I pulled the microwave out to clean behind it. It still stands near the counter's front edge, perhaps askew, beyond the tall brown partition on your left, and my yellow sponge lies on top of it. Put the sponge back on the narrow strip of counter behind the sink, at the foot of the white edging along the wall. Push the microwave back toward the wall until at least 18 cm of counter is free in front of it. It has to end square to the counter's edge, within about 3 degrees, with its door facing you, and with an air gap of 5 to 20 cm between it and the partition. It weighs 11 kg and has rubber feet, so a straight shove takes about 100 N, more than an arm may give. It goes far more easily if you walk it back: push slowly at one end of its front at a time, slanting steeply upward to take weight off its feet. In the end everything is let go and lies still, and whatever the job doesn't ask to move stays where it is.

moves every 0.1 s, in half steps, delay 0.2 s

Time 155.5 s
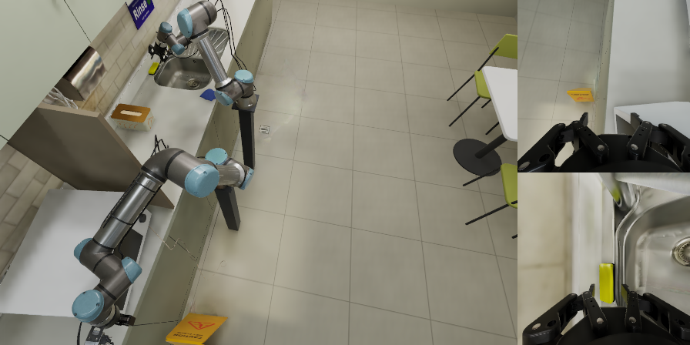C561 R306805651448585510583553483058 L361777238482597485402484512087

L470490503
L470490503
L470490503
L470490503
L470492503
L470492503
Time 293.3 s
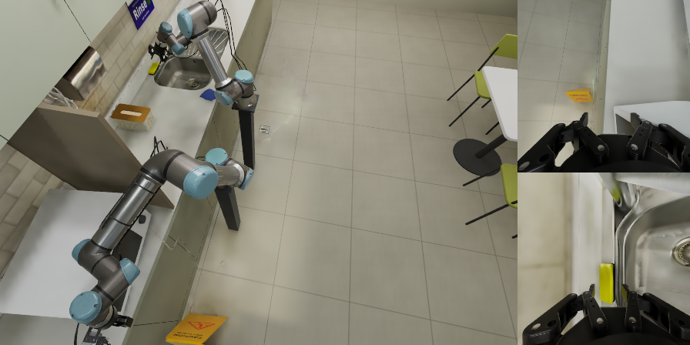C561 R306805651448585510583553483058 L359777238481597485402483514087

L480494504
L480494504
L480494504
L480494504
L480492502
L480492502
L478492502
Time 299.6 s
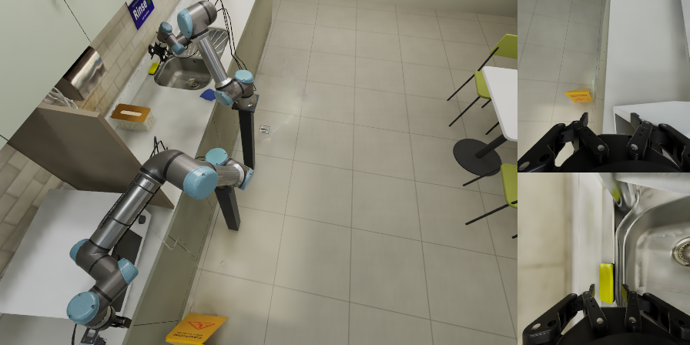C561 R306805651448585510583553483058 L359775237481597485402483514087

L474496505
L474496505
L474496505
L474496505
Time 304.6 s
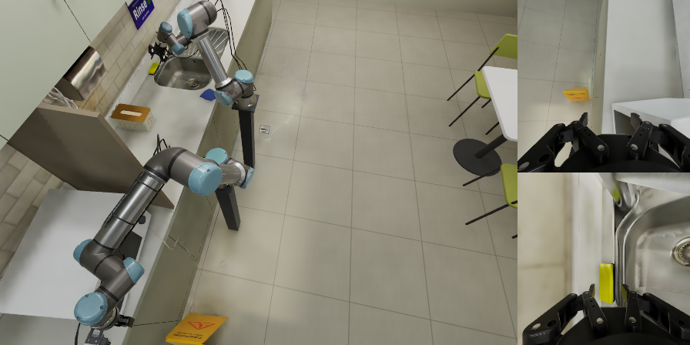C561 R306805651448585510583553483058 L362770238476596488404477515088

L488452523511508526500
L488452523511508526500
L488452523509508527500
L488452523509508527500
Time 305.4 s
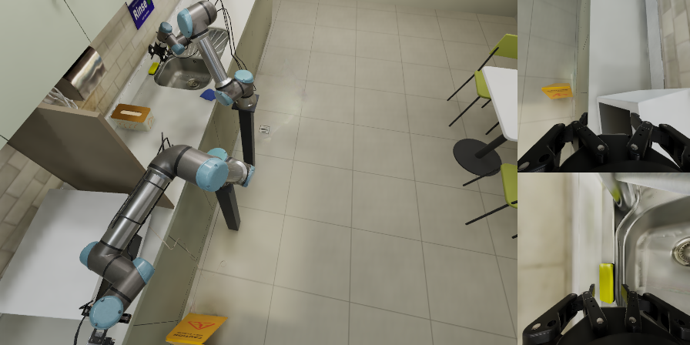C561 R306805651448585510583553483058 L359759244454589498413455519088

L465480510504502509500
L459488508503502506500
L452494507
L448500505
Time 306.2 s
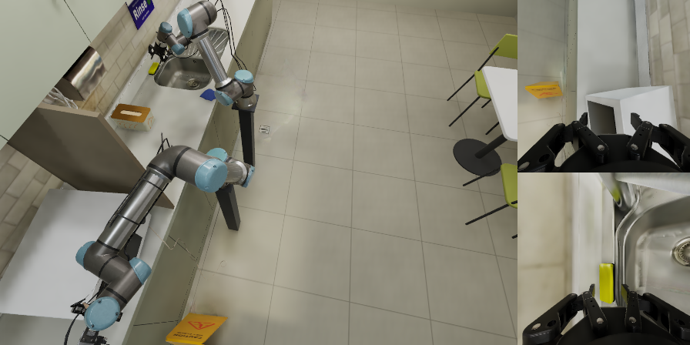C561 R306805651448585510583553483058 L351754246447585502417447519088

L464504503
L466504502
L468504502
L468504502
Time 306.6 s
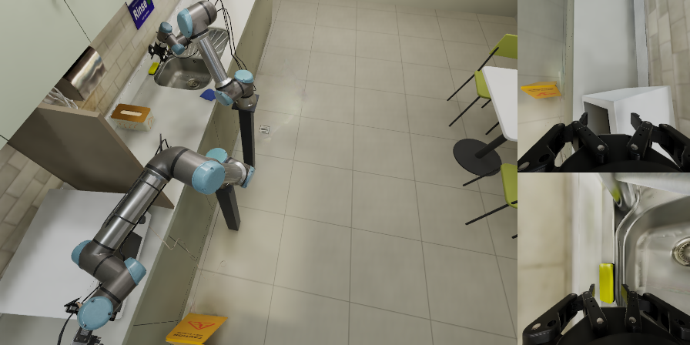C561 R306805651448585510583553483058 L347754247447585502417447519088

L470502501
L472502501
L474502501
L476504500
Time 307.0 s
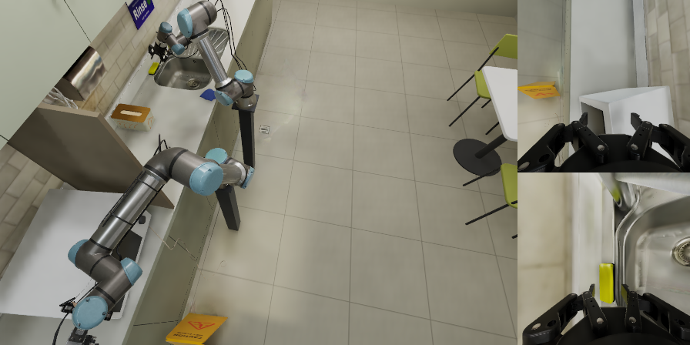C561 R306805651448585510583553483058 L343754247447585502417447519088

L478504500
L480504502
L482504501
L484504501
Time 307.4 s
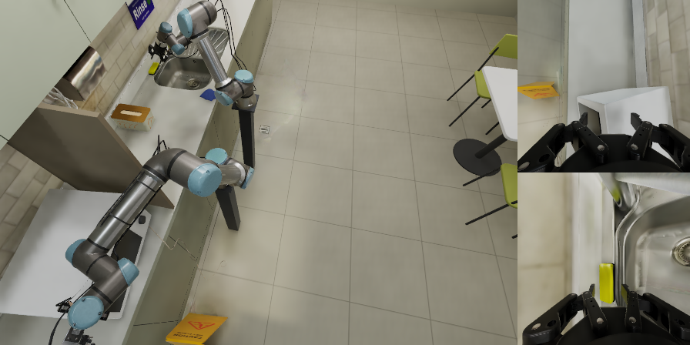C561 R306805651448585510583553483058 L341754247447585502417447519088

L486504501
L486504501
L486504501
L488504500
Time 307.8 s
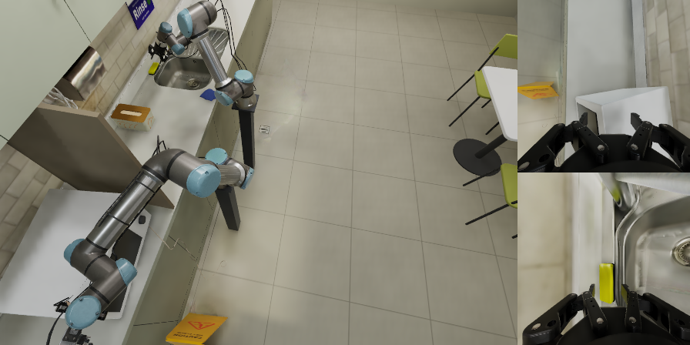C561 R306805651448585510583553483058 L339754247447585502417447519088

L488504500
L488504500
L488504500
L488504500
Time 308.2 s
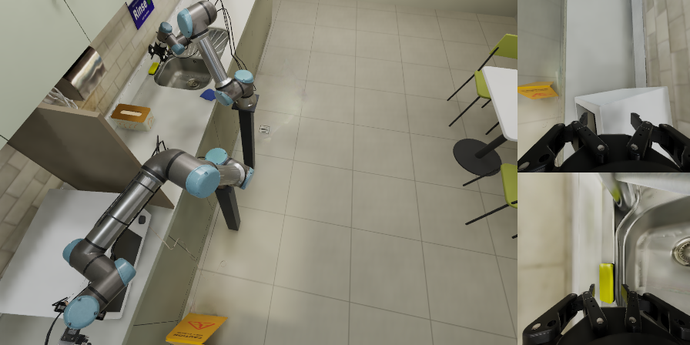C561 R306805651448585510583553483058 L338754247447585502417447519088

L488504500
L490504500
L490504500
L490504500
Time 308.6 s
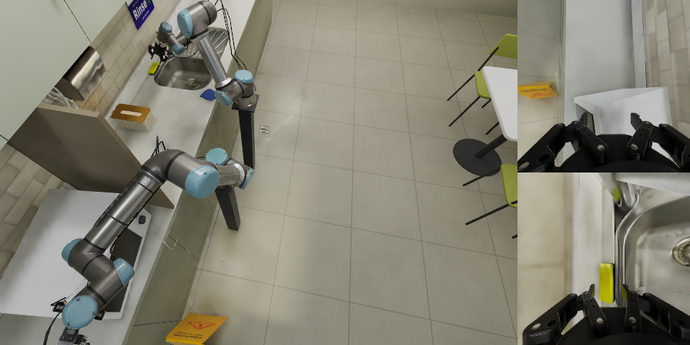C561 R306805651448585510583553483058 L337754247447585502417447519088

L490504502
L490504502
L492504501
L494504501
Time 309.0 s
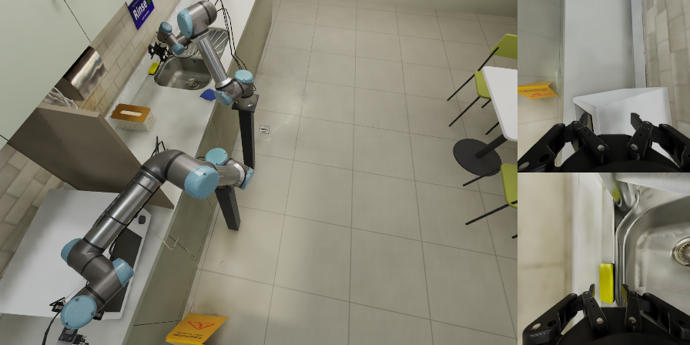C561 R306805651448585510583553483058 L336754247447585502417447519088

L496504501
L496502501
L498502498
L496502499
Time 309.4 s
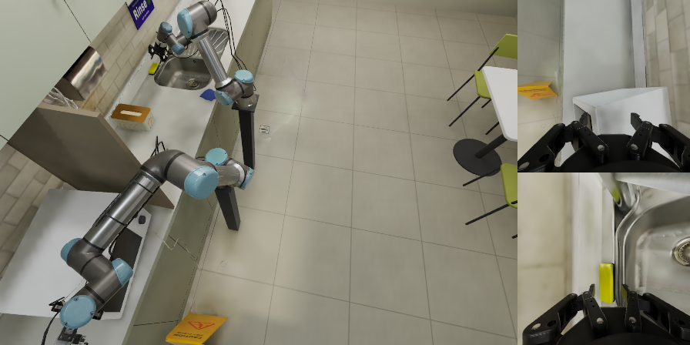C561 R306805651448585510583553483058 L335754248447585502417447519088

L493502497
L491504498
L491504498
L491504498
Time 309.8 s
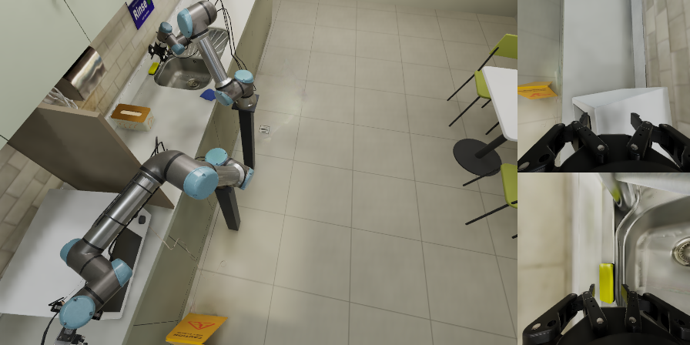C561 R306805651448585510583553483058 L335755247447585503417447519088

L493502497
L493502497
L494500499
L496500499
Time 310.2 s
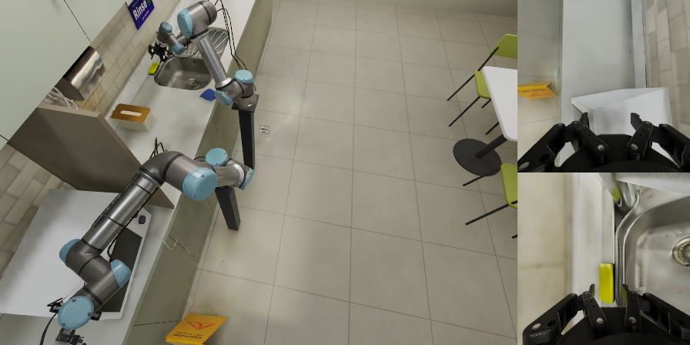C561 R306805651448585510583553483058 L333755247447585503417447519088

hold
L498498500
hold
L498498500
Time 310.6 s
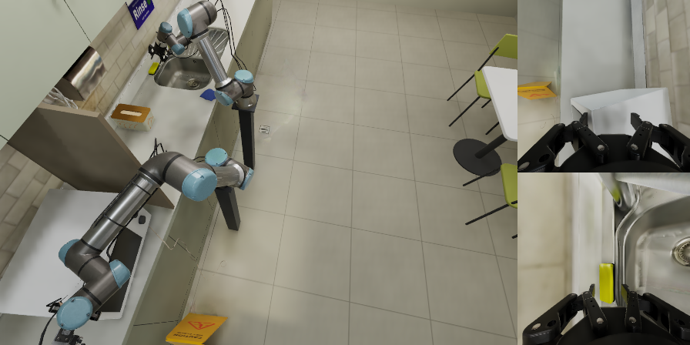C561 R306805651448585510583553483058 L333755247447585502417447519088

L498498500
L496498501
hold
L496500503
L496500503
L494500503
L494500503
L494500503
L492498503
L492498503
L492498503
L491498504
L491498506
L491498506
L489498506
L489498506
L489498506
L489498506
L489498506
L489498506
L489498506
L489498506
L489498506
L489498506
L489498506
L489498506
L489498506
L489498506
L489498506
L489498506
L489498506
L489498506
L489498506
L489496506
L489496506
L489496506
L489496506
L487496506
L487496506
L487496506
L487496506
L487496506
L487494506
L487494506
L487494506
L487494506
L487494506
L487494506
L487494506
L487494506
L487494506
L487492506
L487492506
L487492506
L487492506
L487492506
L487492506
L487492506
L487492506
L487492506
L487492506
L487492506
L487492506
L487492506
L487492506
L487492506
L487492506
L487492506
L487492506
L487492506
L487492506
L487492506
L487492506
L487492506
L485492507
L485490507
L485490507
L485490507
L485490507
L485490507
L485490507
L485490507
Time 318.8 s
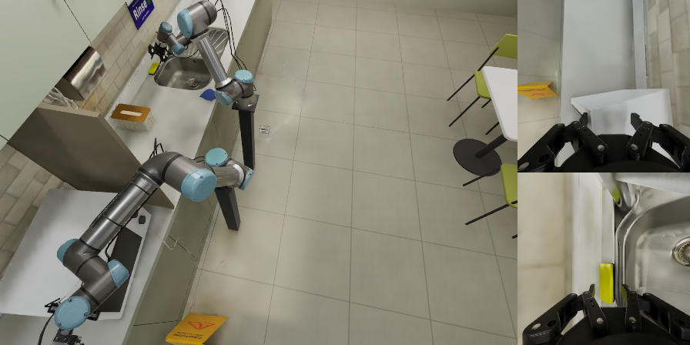C561 R306805651448585510583553483058 L332755247448585502416448518088

L485490507
L485490507
L485490507
L485488507
L485488507
L485488507
L485488507
L485488507
L485488507
L485488507
L485488507
L485488507
L485488507
L485488507
L485488507
L485490507
L485490507
L485490507
L485490507
L485488507
L485488507
L485488507
L485488507
L485488507
L485488507
L485488507
L485488507
L483488507
L483488507
L483488507
L483488507
L483488507
L483486507
L483486507
L483486507
L483486507
L483486507
L483486507
L483486507
L483486507
L483486507
L483486507
L483486507
L483486507
L483486507
L483486507
L483486507
L483486507
L483486507
L483486507
L483486507
L483486507
L483486507
L483486507
L483486507
L483486507
L483486507
L483486507
L483486507
L483486507
L483486507
L483486507
L483486507
L483484507
L483484507
L483484507
L500500500500500500500
hold
L504508499
L504508499
L516508497
L528508499
L538504497
L546500498
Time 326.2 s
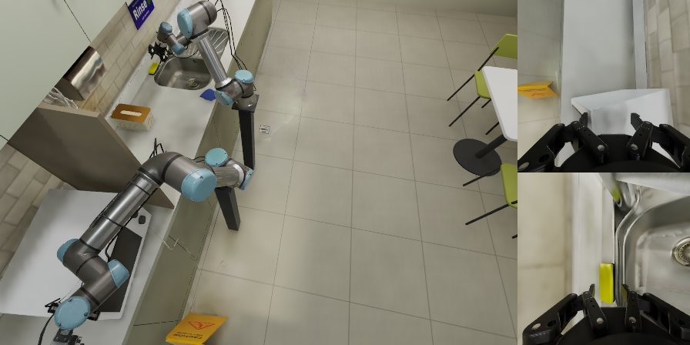C561 R306805651448585510583553483058 L333756247448585502416448518088

L538496499
L538496499
L540496499
L544496498
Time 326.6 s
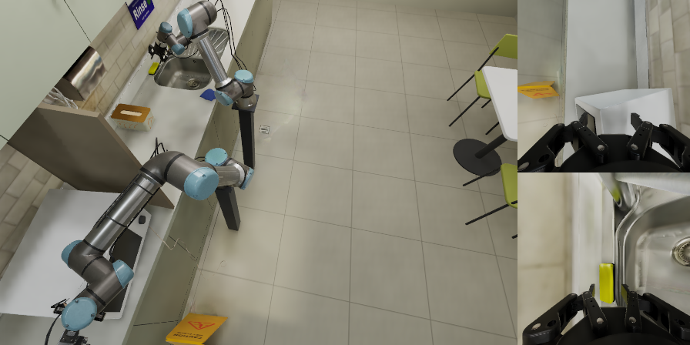C561 R306805651448585510583553483058 L337756246448585502416448518088

L549496499
L551496499
L553496498
L553496498
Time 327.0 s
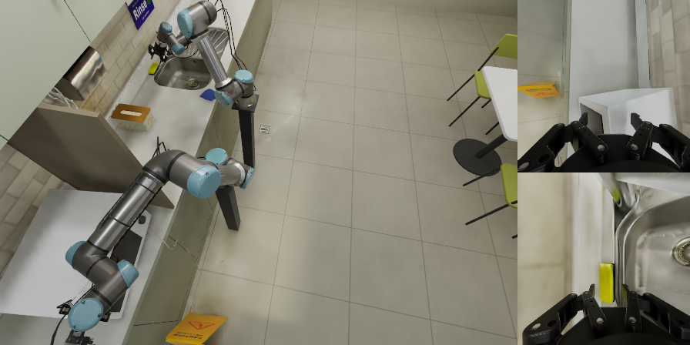C561 R306805651448585510583553483058 L342756246448585502416448518088

L553496498
L553496498
L553496498
L541496501
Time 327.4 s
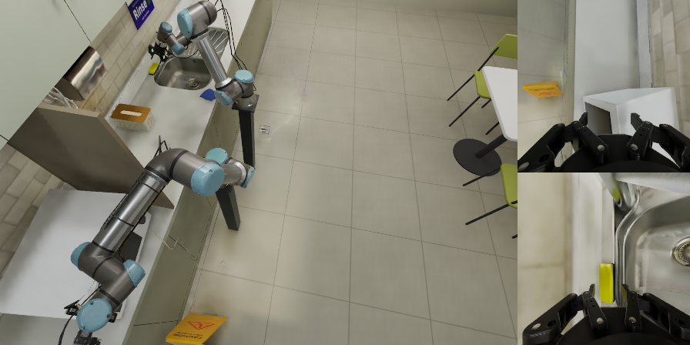C561 R306805651448585510583553483058 L348756245448585502416448518088

L541496501
L541496501
L538506499500500498500
L534514496499498496500
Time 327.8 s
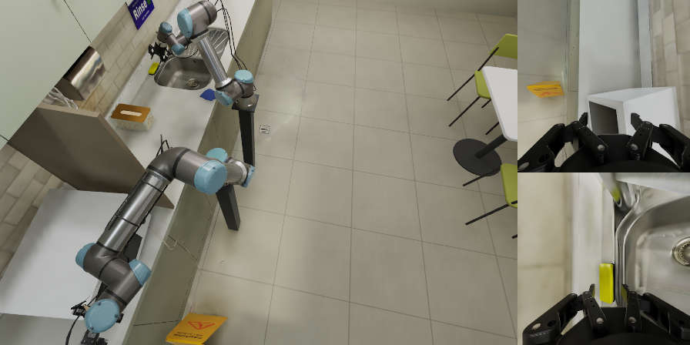C561 R306805651448585510583553483058 L353756245448585502416448518088

L528526495497498494500
L521534494497498492500
L515540493496498491500
L513544492496498489500
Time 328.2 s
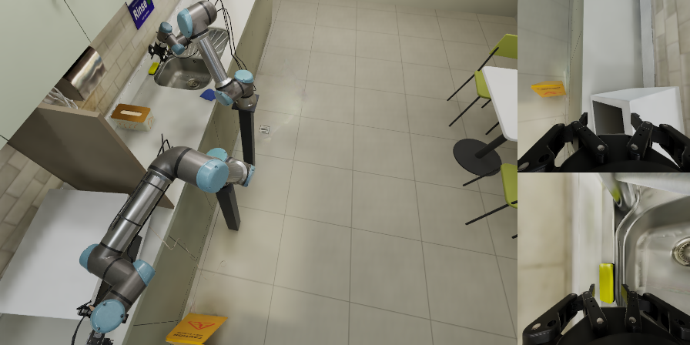C561 R306805651448585510583553483058 L357757245449586502416450518088

L507534495497498492500
L505538495496498491500
L505542493496498491500
L507546493496498491500
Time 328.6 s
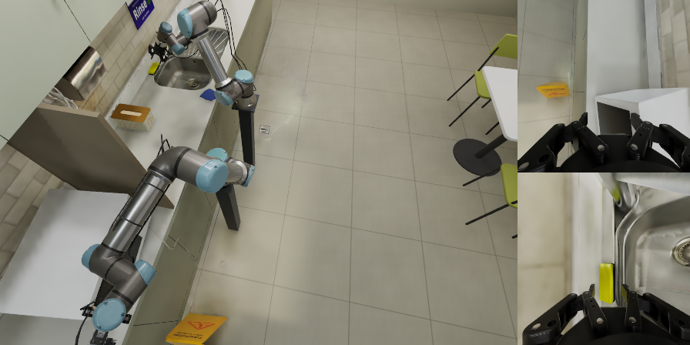C561 R306805651448585510583553483058 L358761244452588500414453518088

L507548493496498489500
L505538495497498492500
L505540495497498492500
L505542495496498491500
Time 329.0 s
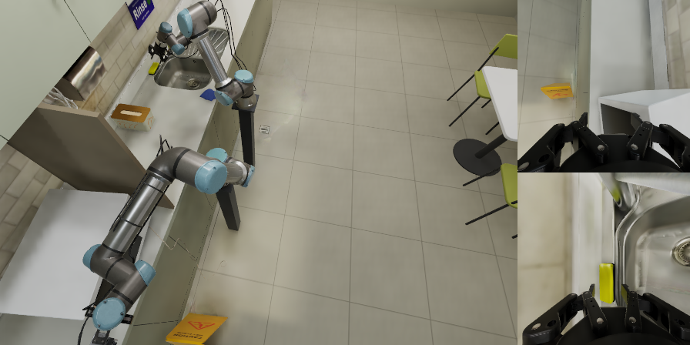C561 R306805651448585510583553483058 L359766243456590498412457518088

L507546493496496491500
L507550493496496489500
L507550493496496489500
L507552493496498489500
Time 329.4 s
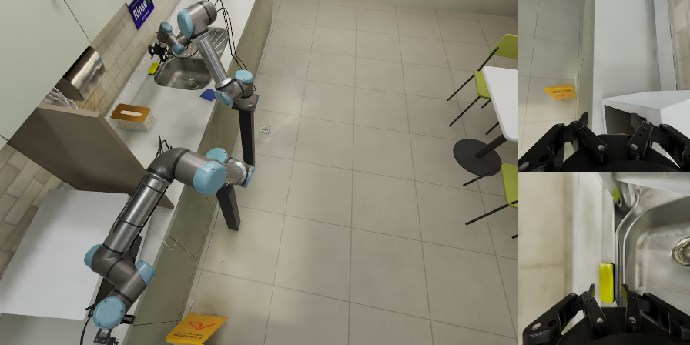C561 R306805651448585510583553483058 L359771242459591496410460518088

L507552493496498489500
L507552493496498489500
L507552493496498489500
L507552493496496489500
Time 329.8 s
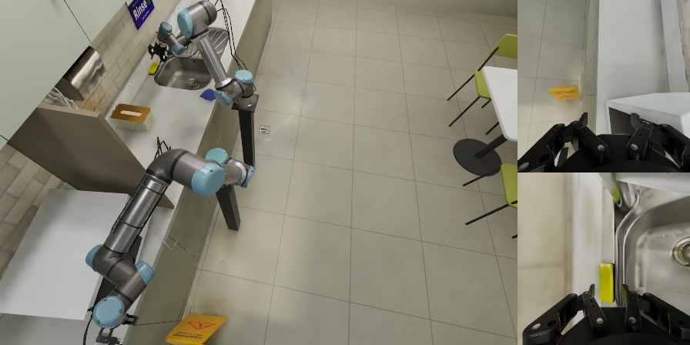C561 R306805651448585510583553483058 L360776241463593493408465518088

L509552492496496489500
L509552492496496489500
L509552492496498489500
L507552493496498489500
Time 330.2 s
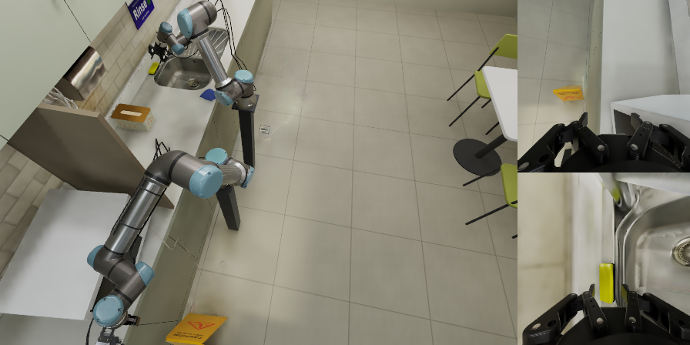C561 R306805651448585510583553483058 L361782240468594491406470517088

L505542495498498490500
L505538495499498492500
L505536495499498492500
L505534495497498492500
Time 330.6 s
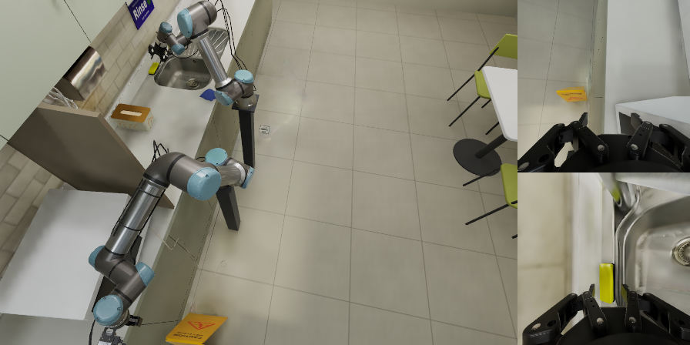C561 R306805651448585510583553483058 L361787239472595489405474517088

L505534495497498492500
L506532497497498492500
L506530497497498494500
L504528497
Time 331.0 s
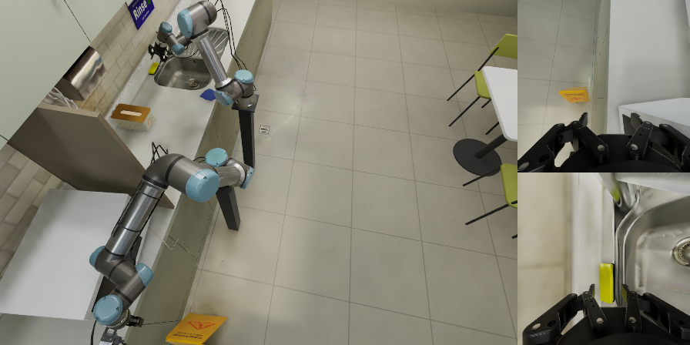C561 R306805651448585510583553483058 L362791238475596488404477516088

L504526497499498494500
L504524497
L504522497
L504520499499500496500
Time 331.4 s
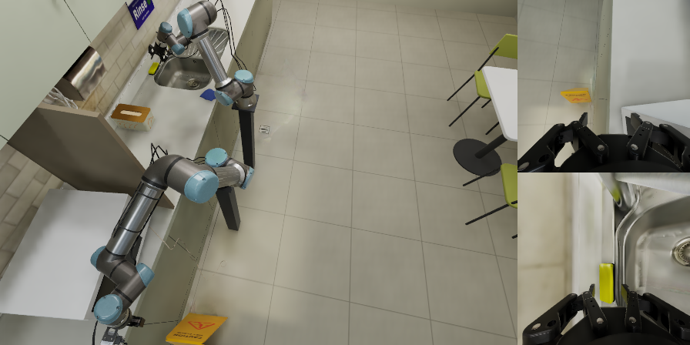C561 R306805651448585510583553483058 L362794237477596486403479516088

L504518499
L504518499499500496500
L504516499
L500514500
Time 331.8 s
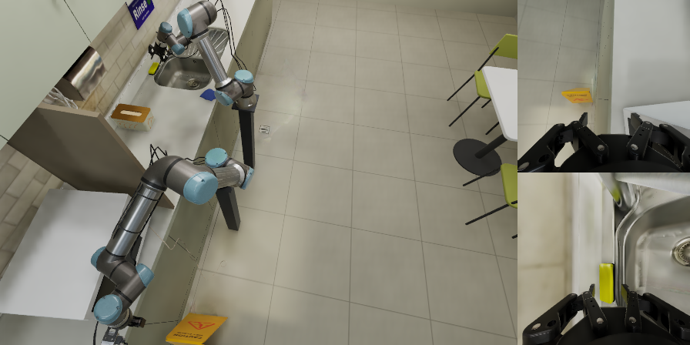C561 R306805651448585510583553483058 L362797237479597486403481515088

L498510500
L496508501
L494506501
L494504501
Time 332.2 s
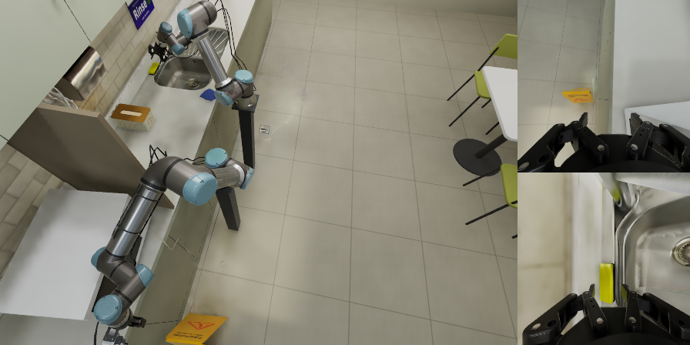C561 R306805651448585510583553483058 L362798237480597486403482515088

L492504501
L492502501
L492502501
L492502501
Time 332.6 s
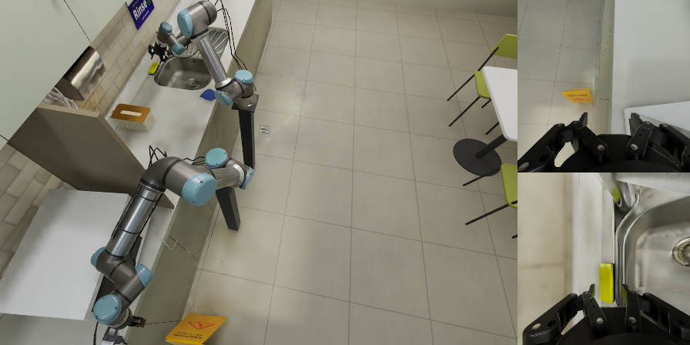C561 R306805651448585510583553483058 L362799237480597486403482515088

L492502499
L492504499
L494504499
L496502501
